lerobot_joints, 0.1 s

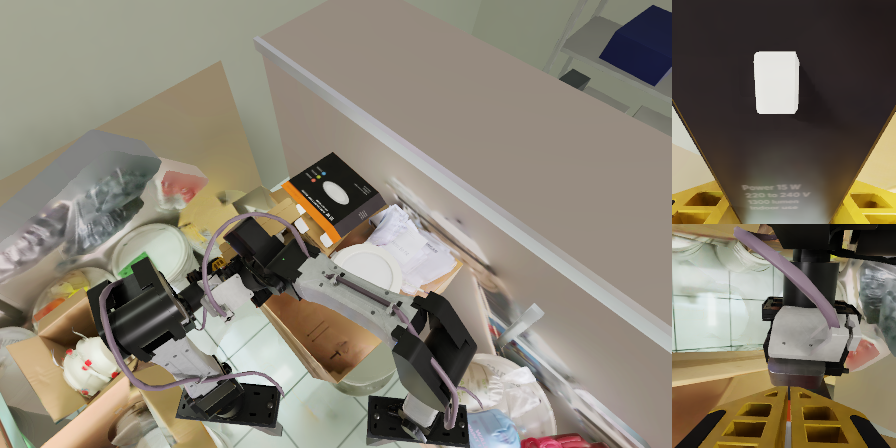R joints 58 98 80 -36 -14 -83, 200 204 175, 8 61 -79, 53 64 56, 0. L joints 44 102 18 37 70 82, 287 262 52, 82 -51 -26, -56 -60 -58, 36. Camera -84 -12 890, 53 2 -84, 9 -100 3
{"right_j1.pos": 58.3, "right_j2.pos": 98.4, "right_j3.pos": 79.7, "right_j4.pos": -35.6, "right_j5.pos": -14.4, "right_j6.pos": -83.5, "right_grip.pos": 0, "left_j1.pos": 43.9, "left_j2.pos": 101.9, "left_j3.pos": 17.7, "left_j4.pos": 37.1, "left_j5.pos": 70.0, "left_j6.pos": 81.6, "left_grip.pos": 38}

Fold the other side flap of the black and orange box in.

{"right_j1.pos": 55.3, "right_j2.pos": 99.6, "right_j3.pos": 80.2, "right_j4.pos": -34.0, "right_j5.pos": -11.3, "right_j6.pos": -85.1, "right_grip.pos": 0, "left_j1.pos": 43.9, "left_j2.pos": 101.9, "left_j3.pos": 17.7, "left_j4.pos": 37.1, "left_j5.pos": 70.0, "left_j6.pos": 81.6, "left_grip.pos": 27}
